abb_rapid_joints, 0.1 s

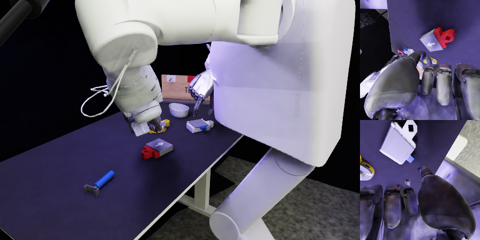R joints 107 -41 -49 118 -119 0 -3, 291 -62 90, 3 -2 -100, -44 -90 1, 41, tips -47 -73 199, -45 -122 199, -21 -78 99, -1 -80 94, 19 -83 88. L joints 98 -73 -46 118 -87 -13 -11, 330 173 98, -9 -49 -87, 99 -10 -5, 11, tips -27 92 194, -28 112 195, -12 79 104, 7 80 96, 27 82 87. Camera -261 777 498, 57 -72 -40, -78 -62 0
T_ROB_R: MoveAbsJ [106.9,-41.1,-48.5,118.3,-119.1,0.0,-2.8], vmax, fine, tool0;
T_ROB_R: g_MoveTo 41.0;
T_ROB_R: Set_thumb [-47.2,-72.9,199.4];
T_ROB_R: Set_index [-45.0,-122.4,199.2];
T_ROB_R: Set_middle [-21.2,-77.7,99.5];
T_ROB_R: Set_ring [-0.9,-80.1,93.9];
T_ROB_R: Set_little [18.9,-82.6,87.7];
T_ROB_L: MoveAbsJ [98.0,-73.4,-46.4,118.0,-87.1,-13.2,-10.9], vmax, fine, tool0;
T_ROB_L: g_MoveTo 11.1;
T_ROB_L: Set_thumb [-26.9,92.2,194.3];
T_ROB_L: Set_index [-27.5,111.7,195.0];
T_ROB_L: Set_middle [-12.2,78.6,103.9];
T_ROB_L: Set_ring [7.2,80.4,95.7];
T_ROB_L: Set_little [27.1,82.5,87.4];

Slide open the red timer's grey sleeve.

T_ROB_R: MoveAbsJ [103.6,-41.0,-50.5,116.7,-123.1,-1.2,-7.7], vmax, fine, tool0;
T_ROB_R: g_MoveTo 40.4;
T_ROB_L: MoveAbsJ [94.0,-66.7,-46.2,112.8,-84.7,-15.8,-9.4], vmax, fine, tool0;
T_ROB_L: g_MoveTo 9.4;
